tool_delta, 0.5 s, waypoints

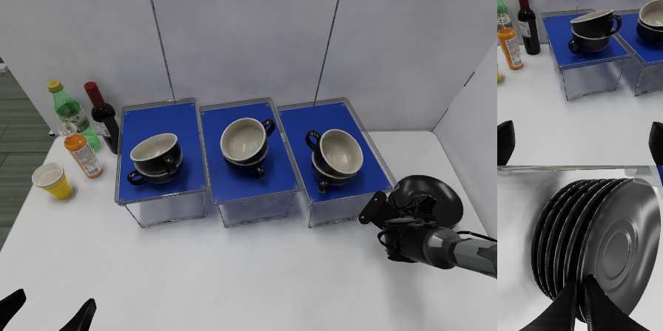R 367 642 339, 51 69 52, 49 -72 48, 6. L -272 461 115, 13 44 89, 99 -4 -13, 101. Camera 732, 0 79 61, 100 0 0

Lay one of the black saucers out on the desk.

R499515472480500499494
